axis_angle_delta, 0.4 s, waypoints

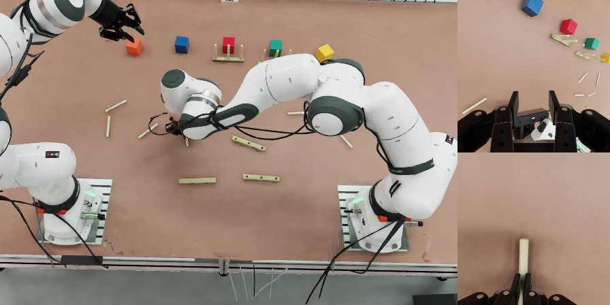R 261 154 21, -1 0 -100, 20 -98 0, 8. L 456 294 331, 17 -47 -87, 29 -82 50, 40. Camera -315 0 1169, 40 -1 -91, 2 -100 2

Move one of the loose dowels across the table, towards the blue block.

right position: 0.1 0.2 -0.4; rotation: 0.03 -0.82 -0.57 0.7; gripper: 0.0
left rotation: 0.23 0.91 0.36 0.1; gripper: 4.1
